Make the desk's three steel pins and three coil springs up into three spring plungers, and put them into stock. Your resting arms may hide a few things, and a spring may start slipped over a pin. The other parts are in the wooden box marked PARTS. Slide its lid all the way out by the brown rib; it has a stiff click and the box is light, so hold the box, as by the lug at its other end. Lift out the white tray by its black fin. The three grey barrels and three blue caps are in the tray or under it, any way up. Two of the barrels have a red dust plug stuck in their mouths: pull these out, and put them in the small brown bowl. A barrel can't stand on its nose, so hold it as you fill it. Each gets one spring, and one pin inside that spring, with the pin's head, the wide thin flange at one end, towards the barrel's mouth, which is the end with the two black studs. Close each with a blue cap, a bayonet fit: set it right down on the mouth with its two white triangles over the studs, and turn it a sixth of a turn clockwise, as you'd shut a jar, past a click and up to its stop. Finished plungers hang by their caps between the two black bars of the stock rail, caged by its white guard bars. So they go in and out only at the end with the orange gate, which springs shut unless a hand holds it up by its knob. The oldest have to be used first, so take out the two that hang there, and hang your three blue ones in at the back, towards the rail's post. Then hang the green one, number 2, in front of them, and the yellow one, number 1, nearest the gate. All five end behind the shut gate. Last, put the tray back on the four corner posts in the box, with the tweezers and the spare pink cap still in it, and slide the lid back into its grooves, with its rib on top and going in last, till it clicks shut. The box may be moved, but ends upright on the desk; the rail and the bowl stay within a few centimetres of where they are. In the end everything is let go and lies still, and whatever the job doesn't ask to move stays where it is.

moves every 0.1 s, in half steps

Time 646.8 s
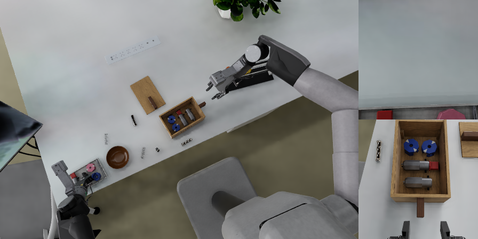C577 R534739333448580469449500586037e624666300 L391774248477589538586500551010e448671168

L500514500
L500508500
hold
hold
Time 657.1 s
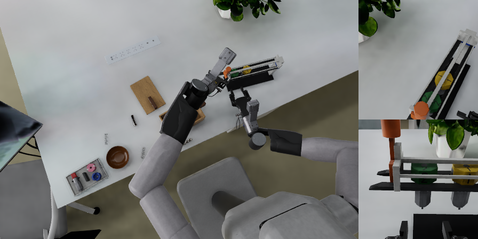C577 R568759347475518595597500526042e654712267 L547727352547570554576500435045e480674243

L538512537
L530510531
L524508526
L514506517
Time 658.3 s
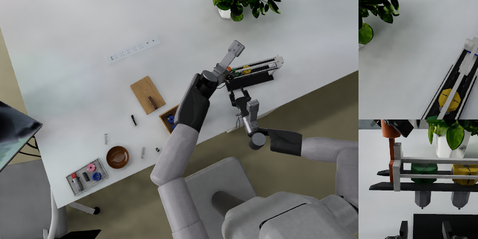C577 R568759347475518595597500526042e654712267 L556733361546570554576501435045e494675250

L503508499
L503504499
L503504499500500500465
L503504499500500500465
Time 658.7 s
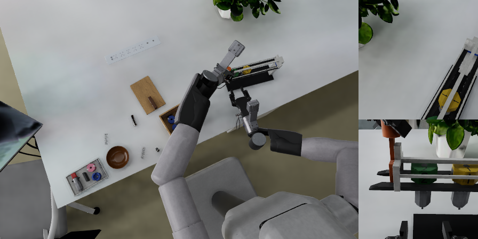C577 R568759347475518595597500526042e654712267 L556733361546570554576501434029e495675250

L501504498500500500476
L501504498500500500487
L501504498500500500487
L501504498500500500487
L501504498
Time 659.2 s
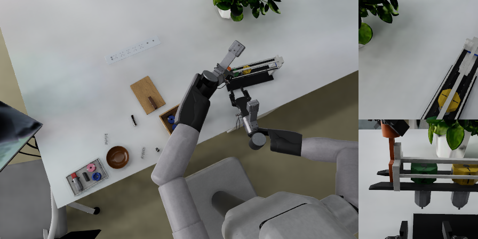C577 R568759347475518595597500526042e653712267 L556733361546570554575501434023e494675250

L501504498
L501504498
L501504498
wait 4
R493500521 L500492500
R485500544 L500482500
R486496555 L500470500
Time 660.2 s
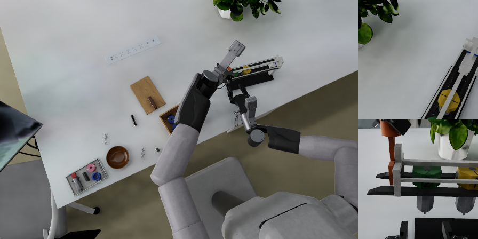C577 R566760350474518595596500526042e652712268 L556732361546570554576501434023e494675250

R490494548 L499464502
R494496539 L499468502
R495496531 L499474502
R496498524 L499482502
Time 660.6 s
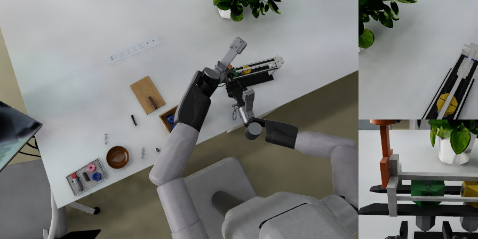C577 R564759358474518595597500526042e648713270 L556727361546570554575501434023e493673251

R497498523 L499490502
R498498519 L499492502
R499498513e493506497 L499492502
R499500513e494508495 L499494502
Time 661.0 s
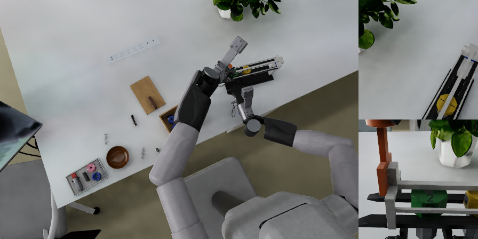C577 R563758361474517595597500526042e647713271 L556726361546570554575501434023e493672251

R501502513
R500502515
R500500511
R501498507500502500469
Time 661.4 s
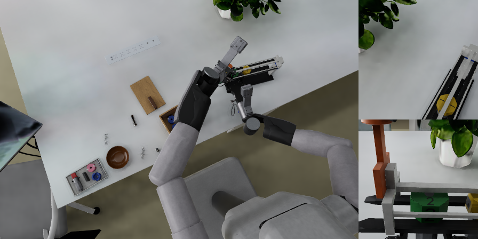C577 R562759363475518595597500526037e646714271 L556726361546570554575501434023e493672251

R502500505500502500469
R501500503500500500480
R501500503500500500487
R503500503500500500487
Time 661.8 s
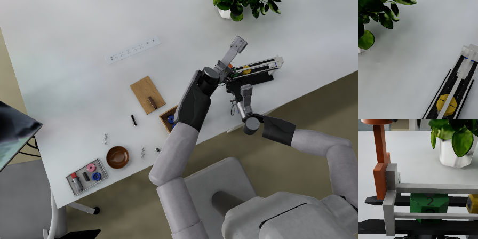C577 R562759363474518595597500526025e645714271 L556726361546570554575501434023e493672251

R504500502500500500487
hold
R504500502
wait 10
R488498497
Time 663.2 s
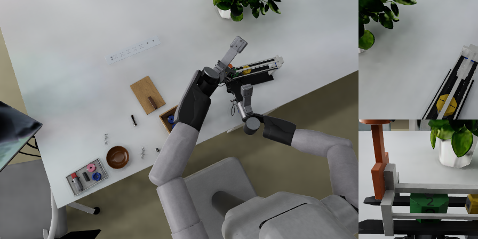C577 R562759363475518595597500526025e645714271 L556726361546570554575501434023e493672251

R478498495
R448498488
R431498482
R445498486
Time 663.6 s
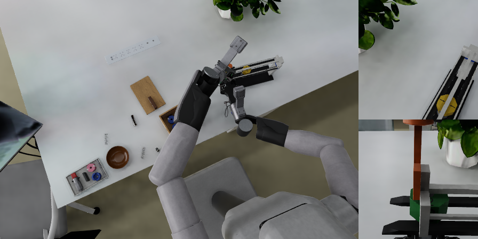C577 R555759362475518595597499525025e640716271 L556726361546570554575501434023e493672251

R447498487
R438498486
R444498484
R458494470e473518486
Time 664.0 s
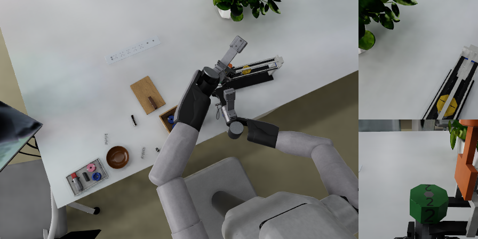C577 R544758358475518595597499526025e632719271 L556726361546570554576501434023e493672251

R463494455e478522477
R479496434495500496490
R506494428491498490490
R514492445495496491490
